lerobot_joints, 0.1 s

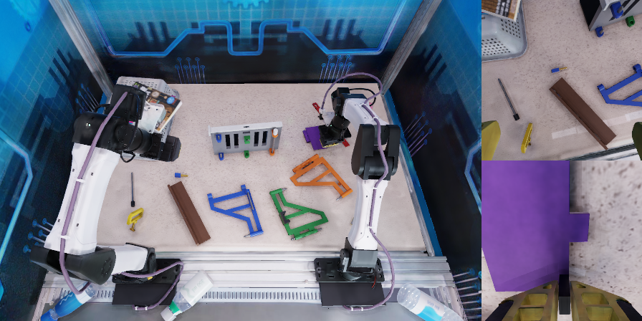R joints -2 134 106 -61 -4 -14, 450 -308 22, 2 7 -100, 20 -98 -6, 7. L joints -12 75 96 -84 1 1, 263 240 316, 42 -11 -90, -24 -97 1, 93. Camera -151 12 970, 49 1 -87, 0 -100 -1
{"right_j1.pos": -2.0, "right_j2.pos": 133.6, "right_j3.pos": 105.9, "right_j4.pos": -61.1, "right_j5.pos": -3.6, "right_j6.pos": -13.7, "right_grip.pos": 7, "left_j1.pos": -12.2, "left_j2.pos": 75.5, "left_j3.pos": 95.7, "left_j4.pos": -84.0, "left_j5.pos": 0.9, "left_j6.pos": 0.6, "left_grip.pos": 100}

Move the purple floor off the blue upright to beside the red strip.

{"right_j1.pos": -2.3, "right_j2.pos": 133.8, "right_j3.pos": 105.1, "right_j4.pos": -60.4, "right_j5.pos": -4.0, "right_j6.pos": -13.7, "right_grip.pos": 0, "left_j1.pos": -12.2, "left_j2.pos": 75.5, "left_j3.pos": 95.7, "left_j4.pos": -84.0, "left_j5.pos": 0.9, "left_j6.pos": 0.6, "left_grip.pos": 100}
